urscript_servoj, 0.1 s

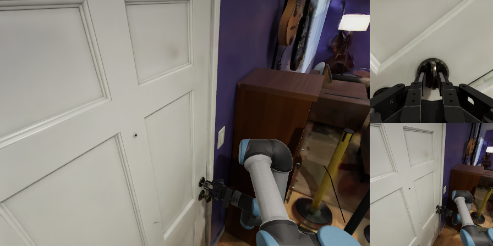R joints -224 -6 106 -280 -31 -55, 586 -79 -75, 96 27 -1, 16 -56 81, 21. Camera 31 509 810, 67 -54 -51, -64 -76 -4
servoj([-3.9033, -0.1047, 1.8552, -4.8821, -0.5331, -0.9554])
rq_move(191)

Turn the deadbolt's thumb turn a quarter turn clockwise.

servoj([-3.8998, -0.1095, 1.8498, -4.8848, -0.5365, -0.9431])
rq_move(212)
